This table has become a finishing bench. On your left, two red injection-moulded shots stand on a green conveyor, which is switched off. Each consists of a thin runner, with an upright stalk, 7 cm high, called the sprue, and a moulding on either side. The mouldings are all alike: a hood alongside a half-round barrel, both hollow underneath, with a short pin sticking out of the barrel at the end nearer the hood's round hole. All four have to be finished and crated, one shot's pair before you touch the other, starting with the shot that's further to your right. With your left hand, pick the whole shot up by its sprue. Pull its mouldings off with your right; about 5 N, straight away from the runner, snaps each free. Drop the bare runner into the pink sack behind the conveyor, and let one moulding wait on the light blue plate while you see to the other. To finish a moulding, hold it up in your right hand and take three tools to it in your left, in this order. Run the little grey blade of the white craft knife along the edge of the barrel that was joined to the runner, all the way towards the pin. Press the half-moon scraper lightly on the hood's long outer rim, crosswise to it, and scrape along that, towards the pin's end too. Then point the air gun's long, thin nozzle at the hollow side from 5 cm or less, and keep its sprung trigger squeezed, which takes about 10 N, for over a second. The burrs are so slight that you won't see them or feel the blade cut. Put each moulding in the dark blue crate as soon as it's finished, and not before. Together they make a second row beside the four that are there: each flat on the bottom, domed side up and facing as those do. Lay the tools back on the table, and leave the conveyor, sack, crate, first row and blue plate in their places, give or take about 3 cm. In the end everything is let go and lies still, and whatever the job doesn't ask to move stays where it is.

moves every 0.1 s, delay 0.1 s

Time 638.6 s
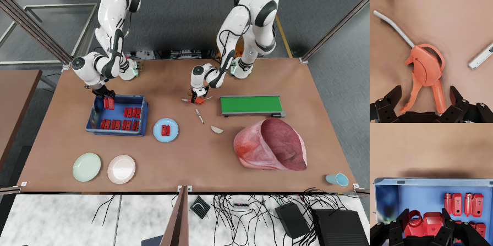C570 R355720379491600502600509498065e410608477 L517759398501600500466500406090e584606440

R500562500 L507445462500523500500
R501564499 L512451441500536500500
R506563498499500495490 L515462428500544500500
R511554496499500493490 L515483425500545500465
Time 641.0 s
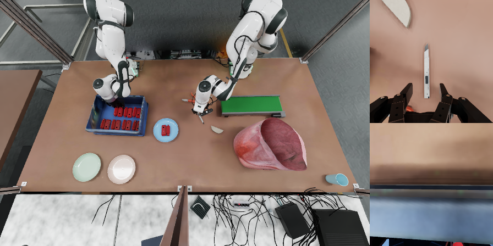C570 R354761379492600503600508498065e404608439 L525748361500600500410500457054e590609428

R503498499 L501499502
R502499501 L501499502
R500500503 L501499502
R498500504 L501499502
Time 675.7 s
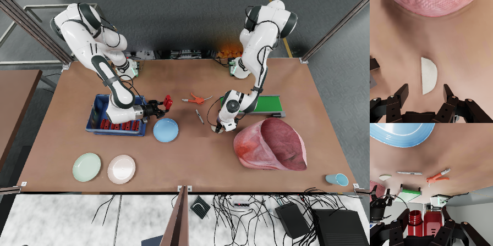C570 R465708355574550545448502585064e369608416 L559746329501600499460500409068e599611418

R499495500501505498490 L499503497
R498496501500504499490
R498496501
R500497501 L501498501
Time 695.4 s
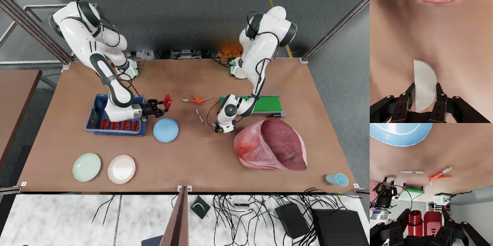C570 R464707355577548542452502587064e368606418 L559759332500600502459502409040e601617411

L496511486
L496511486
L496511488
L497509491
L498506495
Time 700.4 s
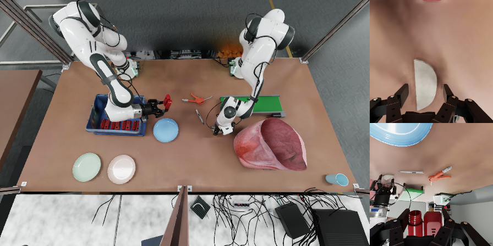C570 R464707355577548542452502588064e368606418 L558761328500600500460500408068e600618410

L478451542500498499500
L469455562500496499500
L464462575500494499500
L462472582500492500522
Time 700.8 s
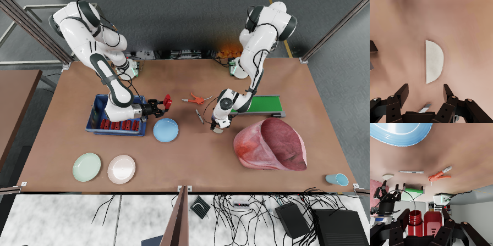C570 R464707355577548542452502588064e368606418 L548748341500600500464500407068e599610420

L463480584500491500522
L463487582499491500521
L462491578498491501509
L461495576498491501500
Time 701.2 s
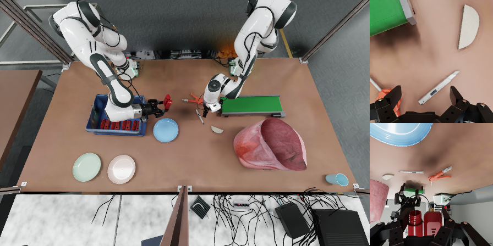C570 R464707355577548542452502588064e368606418 L536745365502600502472502404090e597604431

L460497575498491502500
L462501570497492502500
L463504565497493502500
L472506550498494502500
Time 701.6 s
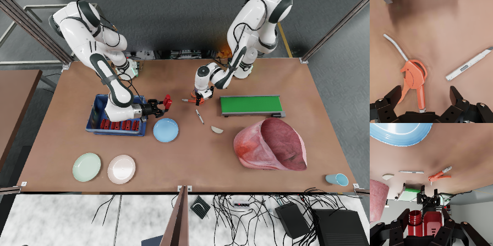C570 R464707355577548542452502588064e368606418 L522746389502600501481502402090e595601438

L478506536498496502500
L488504516498498502500
L493502504
L496501497
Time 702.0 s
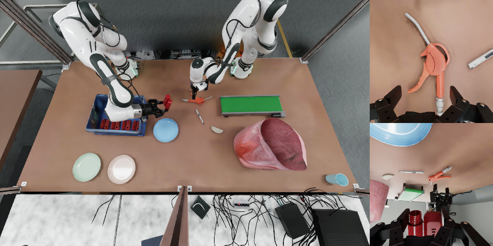C570 R464707355577548542452502588064e368606418 L516748402502600501485501401090e592601442

L497500496
L497500496
L497500496
L498501496
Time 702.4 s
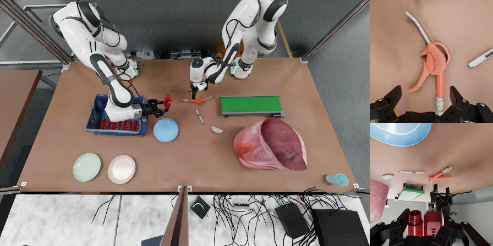C570 R464707355577548542452502588064e368606418 L516748402501600500485500401090e592601442

L499501497
L500501498
hold
hold
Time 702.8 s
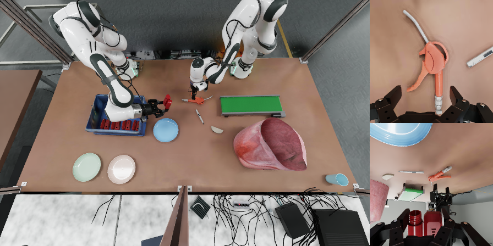C570 R464707355577548542452502588064e368606418 L516748401500600499485499401090e592601442

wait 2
L499504500
L500507500
L500516500501499500500
L501525499
L500533499501498499500
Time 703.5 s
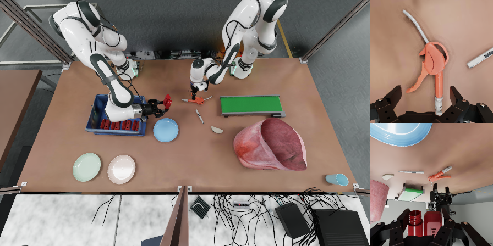C570 R464707355577548542452502588064e368606418 L516750401500600499485499401090e591602440

L500537498
L498534499
L496528499
L494519499
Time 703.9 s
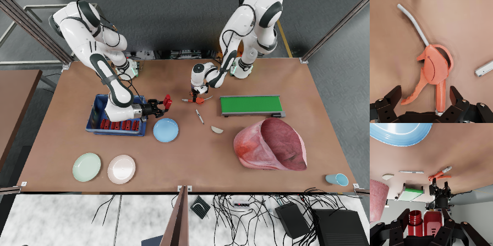C570 R464707355577548542452502588064e368606418 L518760401501600500487500401090e587606437

L493512498
L492506498
L493503497
L493502498
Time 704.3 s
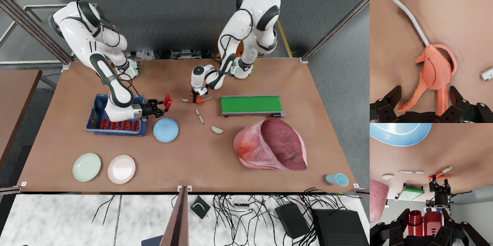C570 R464707355577548542452502588064e368606418 L518762401501600500487500401090e585607435

L494502498
L494502498
L494502498
L495503498
L496503499
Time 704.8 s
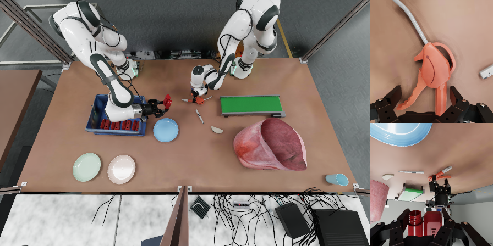C570 R464707355577548542452502588064e368606418 L517762401500600500487500401090e585608435

L498502500
hold
hold
L502499500
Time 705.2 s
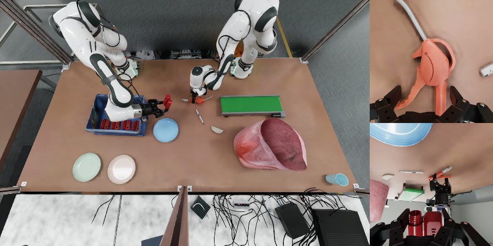C570 R464707355577548542452502588064e368606418 L516763401500600500487500401090e584609435

L502498500
L502498501
L502498501
L501498501
L501498501
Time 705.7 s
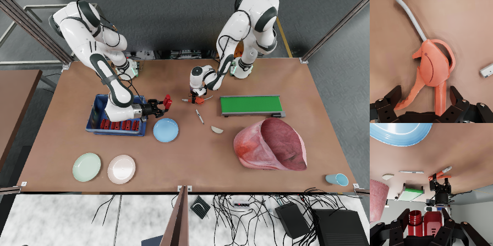C570 R464707355577548542452502588064e368606418 L516763400501600500487500401090e584609435

L501498500
L501498500
hold
hold
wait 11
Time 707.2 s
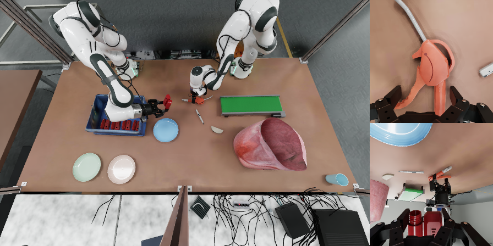C570 R464707355577548542452502588064e368606418 L516763400501600500487500401090e584608435

hold
L501501501500500501460
L501501501500500501460
L501501501500500501460
L501501501500500501460
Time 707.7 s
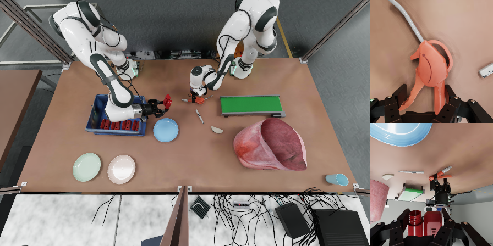C570 R465707355577548542452502588064e368606418 L516762400501600500487500401059e584608435

L501503503500500500460
L501505505500500500460
L501505505501500500460
L501505505501500500460
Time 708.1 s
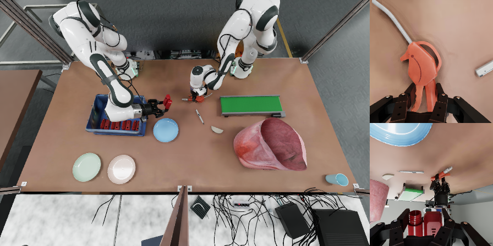C570 R465707355577548542452502588064e368606418 L516762399500600499487499401043e585608435

L501505505501500500460
L501505505
L501505505
L501505505
L501505505
L501503505
L501500505
L501493505
L501486504
L501478502501504499490
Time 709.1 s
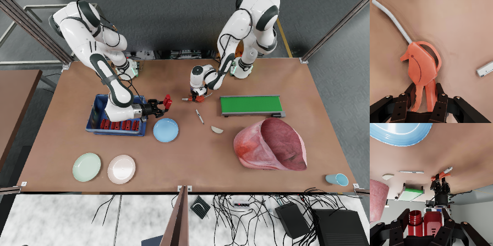C570 R465707355577548542452502588064e368606418 L516761401501600500487500401043e585607436

L500469498501507499490
L500463494501518499490
L499461491501527498490
L500462488502538497490
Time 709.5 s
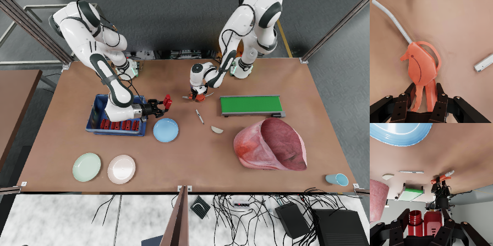C570 R465707355577548542452502588064e368606418 L517756401503600500476501403043e588605437

L498463486502546496490
L497466482502551495490
L496467479501554494490
L496469477499555494490
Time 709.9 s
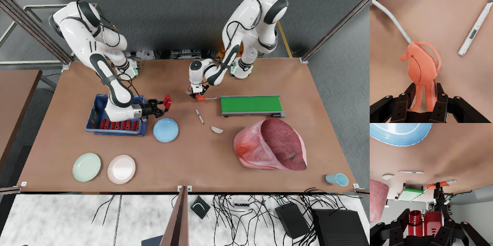C570 R465707355577548542452502588064e368606418 L519746398508600500429506430043e593602439

L496470476498556494490
L497470475497556494490
L498470474496556494490
L498470473495556494490
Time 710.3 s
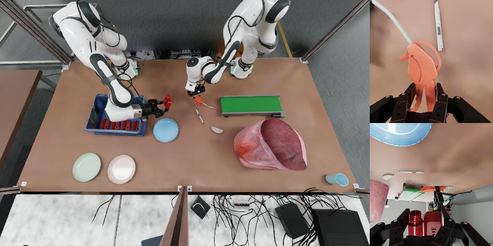C570 R465707355577548542452502588064e368606418 L519741394512599494404510474043e594601440

L498470472494556495490
L499471472493556496490
L500472472493557497490
L500473473492557499490
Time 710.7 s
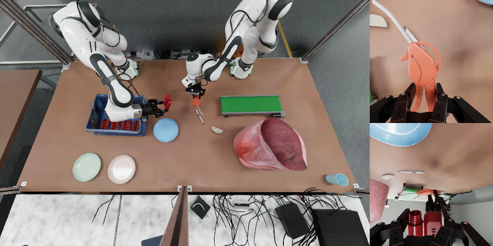C570 R465707355577548542452502588064e368606418 L520735387511598483406516531043e597599442

L501473473492557500490
L501473473492557501490
L500473473491557502490
L499473472491557503490
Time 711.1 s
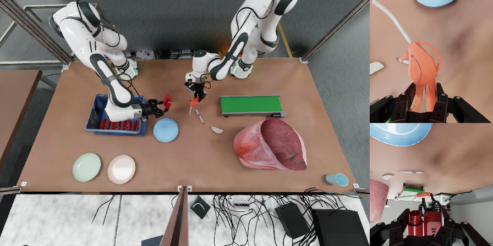C570 R465707355577548542452502588064e368606418 L520730379496597474446520582042e603596446

L498475476491551504490
L496478481493539504490
L494479484494534504490
L492480486495527504490
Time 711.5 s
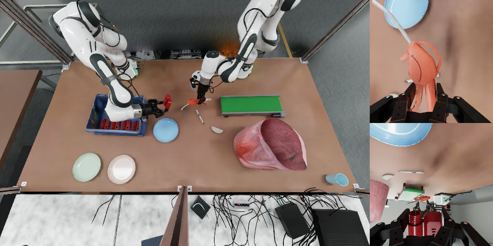C570 R465707355577548542452502588064e368606418 L521726374483595474485523596042e606595447

L489479486496528504490
L490479485495525505490
L486477482495526505490
L483476480495526505490
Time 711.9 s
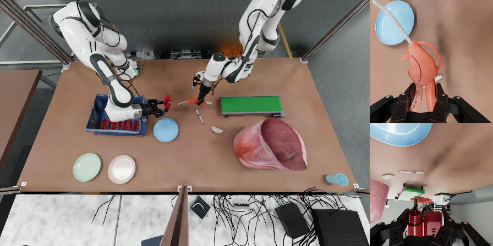C570 R465707355577548542452502588064e368606418 L520724371472594480515525596042e607594448

L478476480496519504490
L474475479496512504490
L474479483498506503490
L476483486500503503490
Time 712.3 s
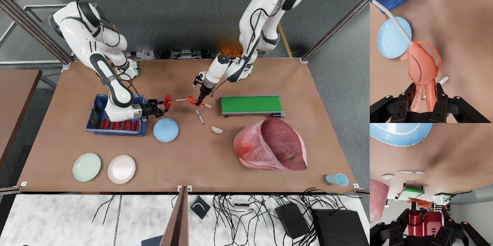C570 R465707355577548542452502588064e368606418 L517720368467592481530529591042e607594448

L481488488
L484491489
L486493489
L487494490
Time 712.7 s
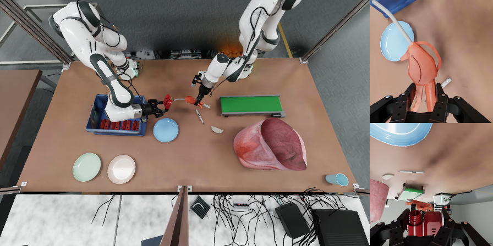C570 R465707355577548542452502588064e368606418 L516718368467592481530530591042e607594448

L487494490
L487494490
L487495490
L490498492
L494500496
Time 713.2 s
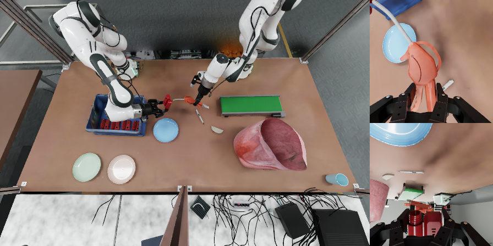C570 R465707355577548542452502588064e368606418 L514716366465592481530530590042e607595447

L497501499
hold
hold
L502498501
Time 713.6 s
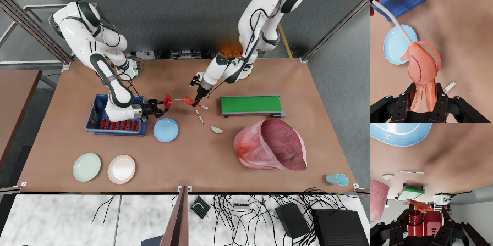C570 R465707355577548542452502588064e368606418 L512717365465592482530529591042e606595445

L502498501
L502498501
L502498501
L502498501
L502498501
L502498501
L502498501
L502499501
L502499501
L502499501
L502499501
L502499501
L502499501
L502500501
L502500501
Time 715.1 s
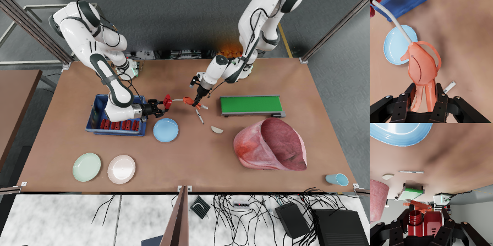C570 R465707355577548542452502588064e368606418 L512717365465592482530529591042e606595445

hold
hold
hold
hold
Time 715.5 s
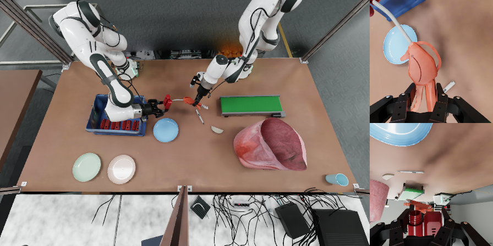C570 R465707355577548542452502588064e368606418 L513717365465592482530529591042e606595446

hold
L501501500
L502502502
R498499500 L505505505500497500490
R497499500500502501490 L508508508500495499490
R484496501502508505490 L509511512501485499490
R470494501504515509490 L509511514501478498490
R471493504504514509490 L506508512500479498490
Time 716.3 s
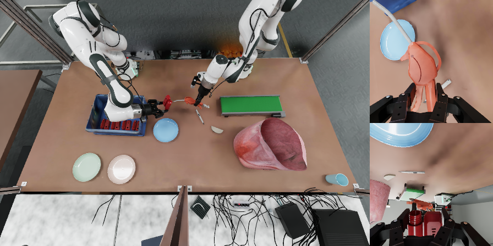C570 R464707354578548540454501589064e368606419 L516720368468593481524527593042e607595446

R450491511506523515490 L503506511501476499490
R459492513505519513490 L502505509501475499490
R443492517507526519490 L502507510502469498490
R455493517506520515490 L503506509502472498490
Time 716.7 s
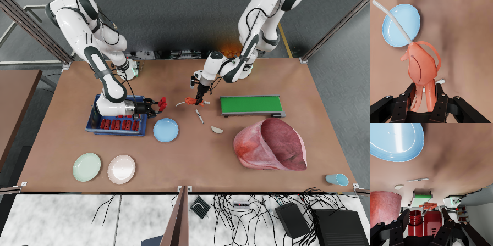C570 R454706353579554528471493595064e367600428 L517722371475594475499525597042e606594447

R440495520508528519490 L502507510503465497490
R454496518506522514490 L500504505502471498490
R439498520508529518490 L499506506503461497490
R426499523510535522490 L498509508504452498490
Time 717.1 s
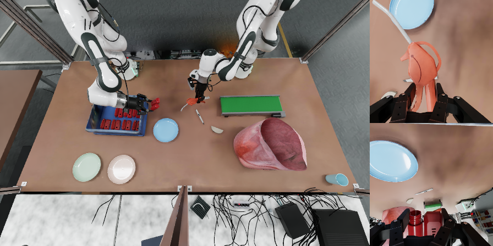C570 R438706355574566514497482598064e367594445 L519725376488595473463521591042e605595448

R412501526511542526490 L497514511506444498490
R402503531512544530490 L493518512506441499490
R398504535512545531490 L491523512507440501490
R398505535512546532490 L488528513508438503490
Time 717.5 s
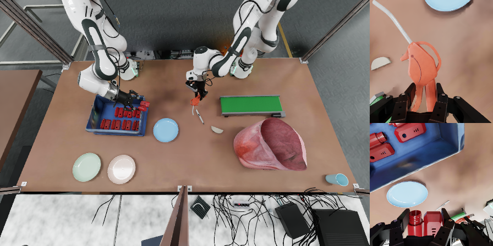C570 R414708359556583496544474586064e370592464 L522726382504597476418517554042e603595448

R399508534511546532490 L488530513509438504490
R399510533511546532490 L488531513509437505490
R399512531511546532490 L488530513508437505490
R399513530511545531490 L488529514506437505490
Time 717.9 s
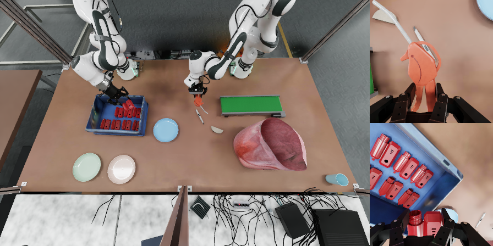C570 R390711366529595490579482558064e376594478 L521731386509599487400509501042e600597444

R400514529511545531490 L489528514505438505490
R402516529510540528490 L489528515504438506490
R403517529509535525490e546514482 L488529514502438507490
R410520528506525518490e537511476 L489531514500443507490
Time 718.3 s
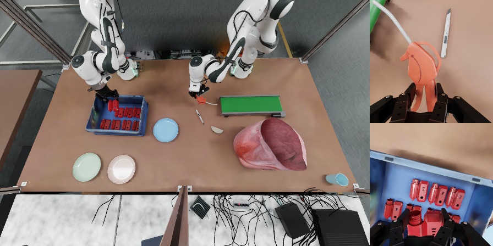C570 R363717372499600496598502518064e387596479 L520736391507600498420505440042e597599442

R415522526504517515490 L491533514500449506490
R432519522502510511490 L493534514500462505490
R450517518501505508490 L493534513500473503490
R472512512501501505490e510504487 L493535511500484502490
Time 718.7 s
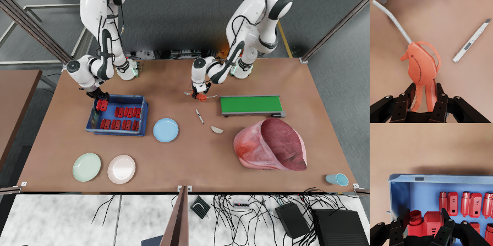C570 R340724378487599501599513499064e393598470 L519742396501600499458500409042e596599442

R485507507501499503490e514506491 L493536509500492501490
R492503504501499503490 L493537506500496500490
R494498502 L494539503
R495495501 L494538501
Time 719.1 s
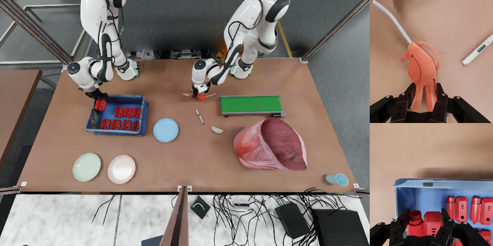C570 R336728380485599503599515499064e395598466 L518750399500600500467500406042e593602440

R495494500e521511503 L495536499
R495494500e524512502 L495531497
R494494502 L495527496
R496494504 L494522496
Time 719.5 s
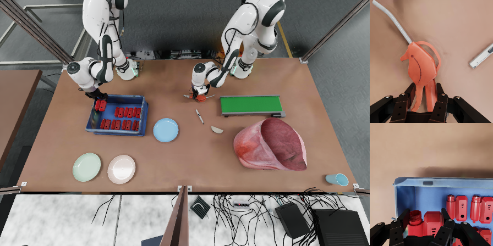C570 R335728379485599501599515499064e397600465 L519756400500600501468501405042e590604437

R500496504 L493518496
R502499504e513507501 L493516496
R503501502e509505498 L493514496
R501502502 L493514496
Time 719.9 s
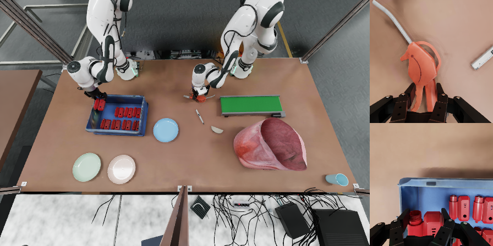C570 R335726380483599502599517499064e402602466 L519757400500600501468501405042e589605436

L493514495
L493514495
L493514497
L495511498
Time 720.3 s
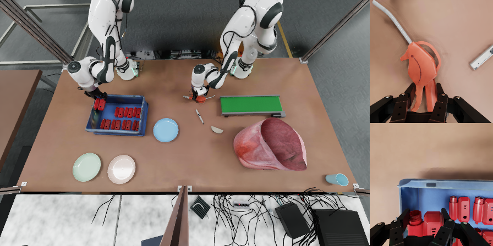C570 R334726380483598502598517499064e403603466 L518759399500600499468500405042e587606435

L497507499
hold
L501497499
L502497500
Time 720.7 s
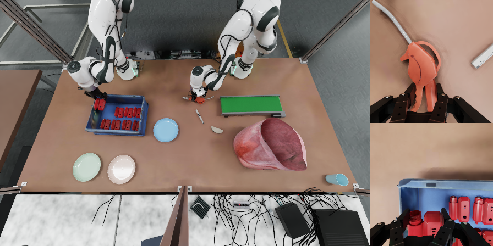C570 R335726380483599502599517499064e403603466 L517761399501600499468500405042e585608434

L502497501
L502497501
L502497501
L502497501
L502497501
L502497501
L502497501
L502497501
L502497501
L502497501
L502498501
L502498501
L503499502
L503499502
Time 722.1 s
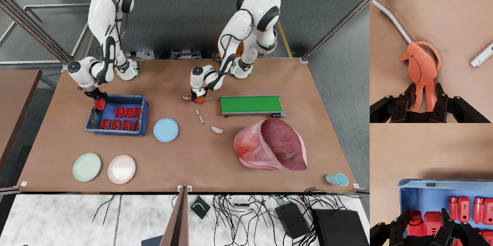C570 R335726380483599502599517499064e403603466 L517761399500600499468499405042e586607434

L502500501
hold
hold
hold
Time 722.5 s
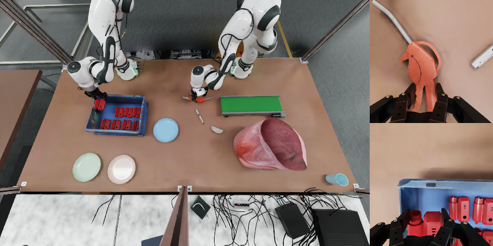C570 R335726380483599502599517499064e403603466 L517761399501600499468499405042e586607435

L500500500501500500540
L500500500501500500540
L500500500501500500540
L500500500501500500540
